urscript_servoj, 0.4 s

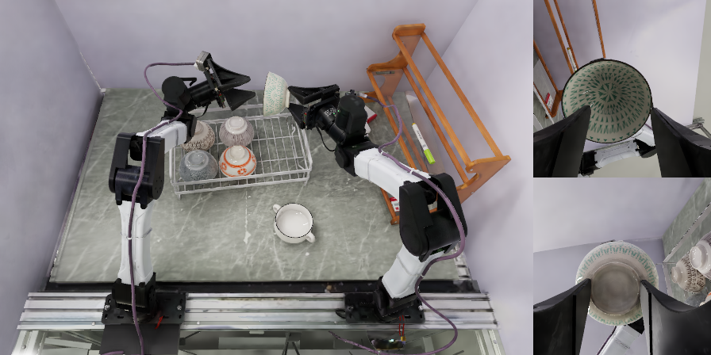R joints 19 100 64 30 -10 90, 483 -67 279, 87 49 -9, -9 -3 -100, 52. L joints -9 132 93 61 57 -104, 513 56 286, 36 -91 22, -15 18 97, 64. Camera -181 36 967, 52 -4 -85, -1 -100 4
servoj([0.3363, 1.7448, 1.1255, 0.5270, -0.1761, 1.5762]) # right
rq_move(110) # right
servoj([-0.1617, 2.3047, 1.6202, 1.0673, 0.9948, -1.8166]) # left
rq_move(77) # left

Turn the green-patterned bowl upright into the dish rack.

servoj([0.3290, 1.7138, 1.1261, 0.6435, -0.2017, 1.6304]) # right
rq_move(227) # right
servoj([-0.1789, 2.3030, 1.6081, 1.0616, 0.9701, -1.7956]) # left
